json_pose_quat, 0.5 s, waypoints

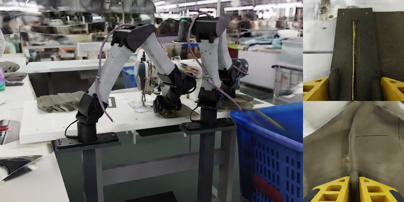R 225 -422 49, 73 -27 -62, -36 -93 -1, 9. L 251 -149 15, 74 -1 -67, -2 -100 0, 54. Camera -964 352 418, 91 -33 -27, -34 -94 0
{"right": {"position": [0.225, -0.422, 0.049], "rotation": [0.075, 0.886, -0.166, 0.427], "gripper": 0.009}, "left": {"position": [0.251, -0.149, 0.015], "rotation": [0.003, 0.913, -0.011, 0.407], "gripper": 0.054}}

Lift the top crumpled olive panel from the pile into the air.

{"right": {"position": [0.225, -0.423, 0.048], "rotation": [0.077, 0.885, -0.168, 0.427], "gripper": 0.000}, "left": {"position": [0.268, -0.141, 0.015], "rotation": [-0.001, 0.916, -0.009, 0.400], "gripper": 0.053}}
